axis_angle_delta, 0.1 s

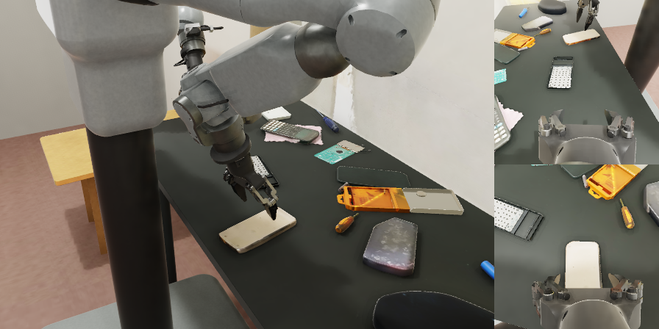R 217 -173 58, 37 10 -93, 25 -97 -1, 89. L 280 264 101, -12 -71 -70, -99 17 0, 76. Camera -190 -913 637, 40 78 -49, 89 -46 0

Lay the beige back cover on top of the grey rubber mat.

right position: -0.4 -0.1 -2.9; rotation: 0.08 -0.98 0.20 2.5
left position: 0.0 0.0 0.0; rotation: -0.49 -0.49 -0.72 0.1; gripper: 7.6
